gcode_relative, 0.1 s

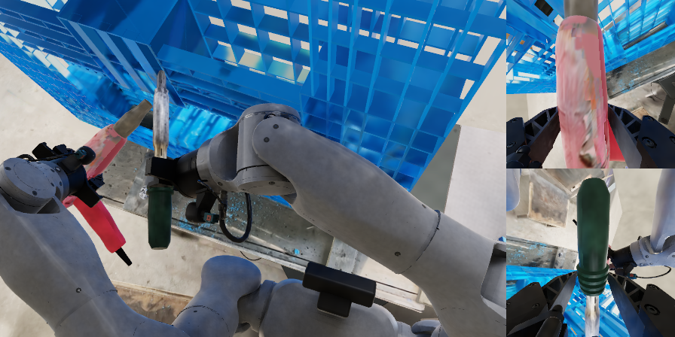R 127 312 622, -16 80 -58, -24 54 81, 42. L 143 529 528, 49 30 -82, -38 -77 -51, 53. Camera -2 12 1179, 32 26 -91, 30 -94 -16

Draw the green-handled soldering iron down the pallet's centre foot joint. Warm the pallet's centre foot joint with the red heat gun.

T1 G91 G1 X0.5 Y-0.1 Z-5.1 A0.0 B0.0 C0.0 S0.0
T2 G91 G1 X0.0 Y0.0 Z0.0 A0.0 B0.0 C0.0 S12.3
